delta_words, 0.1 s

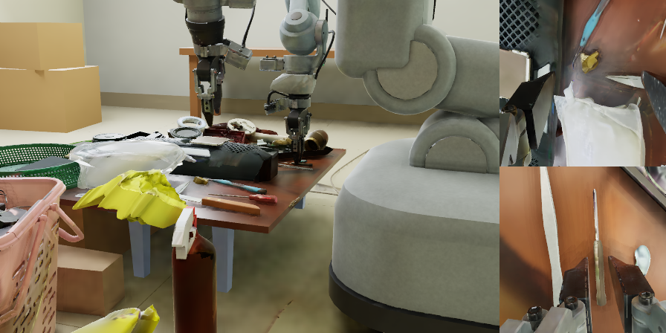R 115 304 1285, 1 100 1, 39 -1 92, 15. L -70 165 1073, 5 96 27, -17 28 -94, 59. Camera 318, 0 24 97, 100 0 0

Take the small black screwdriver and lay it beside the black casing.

R left 1 up 11 tipaway 0 open 1 L right 0 open 1
